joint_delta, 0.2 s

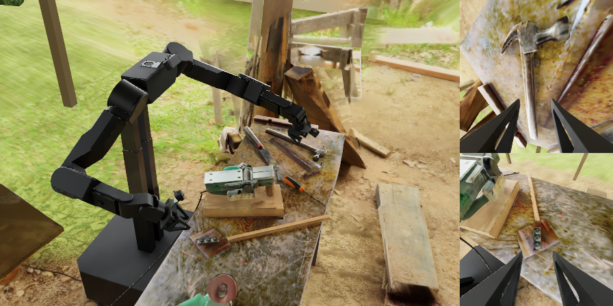R joints 25 48 -24 -99 -51 39 36, 320 -416 116, 70 39 -60, 49 -87 1, 49. L joints 55 -32 -58 56 39 -1 -82, 577 341 67, 13 31 -94, -36 -87 -34, 51. Camera 862 -1469 1219, -28 78 -56, 94 34 0

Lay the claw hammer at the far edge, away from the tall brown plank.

R500500500500500500500501 L520483466500527508509501
